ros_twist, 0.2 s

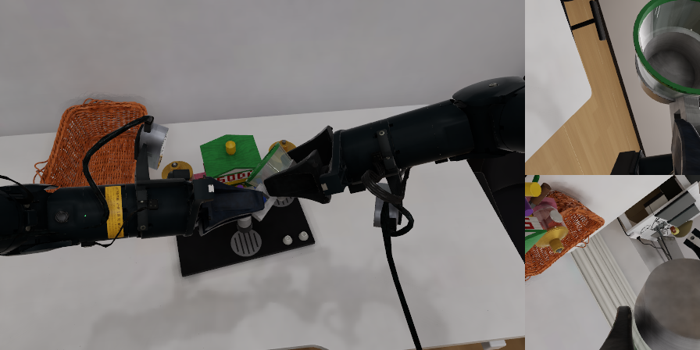R 281 -63 332, 17 86 -48, -81 40 43, 65. L 248 -17 324, 15 -95 -27, -31 -31 90, 8. Camera 8 -5 695, 60 -7 -80, -11 -99 0

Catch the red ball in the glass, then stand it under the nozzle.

right_twist: {linear: {x: -0.011, y: -0.041, z: 0.030}, angular: {x: 0.00, y: 0.00, z: 0.00}}
right_gripper: {position: 0.065}
left_twist: {linear: {x: 0.001, y: 0.002, z: -0.003}, angular: {x: 0.00, y: 0.00, z: 0.00}}
left_gripper: {position: 0.000}
